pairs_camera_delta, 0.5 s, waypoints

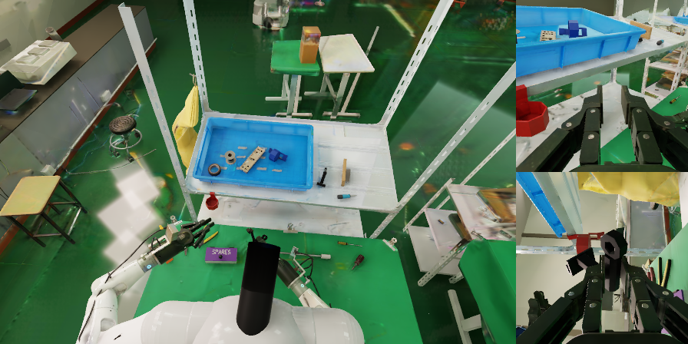R 4 314 1218, -62 -64 45, -3 60 80, 16. L -198 209 1086, 79 -47 40, 62 57 -55, 19. Camera 1281, 3 -65 -76

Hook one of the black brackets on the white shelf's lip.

R: position x=-25 y=-58 z=-18 rotation rx=-23.9 ry=-32.6 rz=+21.3 grip=-16 | L: position x=+0 y=+0 z=+0 rotation rx=-0.1 ry=+0.1 rz=+0.1 grip=+1
